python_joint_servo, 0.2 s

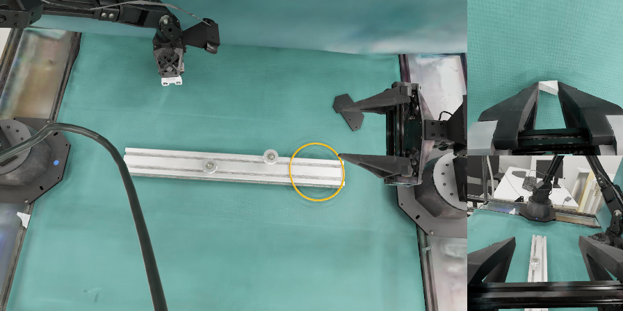R joints 0 -55 69 -1 -13 -9, 1 -180 297, -1 100 -2, 98 1 19, 66. L joints 41 23 16 0 51 31, 267 164 13, -1 0 -100, -98 -18 1, 18. Camera -227 -21 778, 34 2 -94, 8 -100 1
right.servo_j([0.005, -0.952, 1.206, -0.023, -0.231, -0.162])
right.gripper.move(0.066)
left.servo_j([0.710, 0.403, 0.271, -0.009, 0.897, 0.544])
left.gripper.move(0.018)

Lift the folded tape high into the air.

left.servo_j([0.710, 0.384, 0.268, -0.008, 0.908, 0.543])
left.gripper.move(0.000)
